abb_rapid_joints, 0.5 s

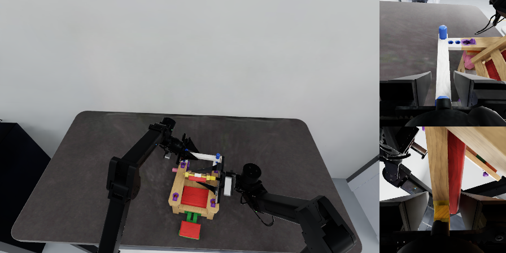R joints 27 97 40 56 -56 -31, 299 7 194, 11 99 -1, -87 9 -48, 41. L joints -16 136 119 -59 60 -111, 438 17 125, -14 -86 -49, -99 12 8, 34. Camera -55 41 886, 66 1 -75, 4 -100 2
T_ROB_R: MoveAbsJ [27.0,97.2,40.3,56.2,-55.8,-31.0], vmax, fine, tool0;
T_ROB_R: g_MoveTo 40.6;
T_ROB_L: MoveAbsJ [-16.4,135.8,119.1,-59.1,60.0,-110.6], vmax, fine, tool0;
T_ROB_L: g_MoveTo 34.3;

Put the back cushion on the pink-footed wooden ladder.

T_ROB_R: g_MoveTo 40.8;
T_ROB_L: MoveAbsJ [-15.3,135.8,122.5,-64.8,60.4,-107.7], vmax, fine, tool0;
T_ROB_L: g_MoveTo 37.1;
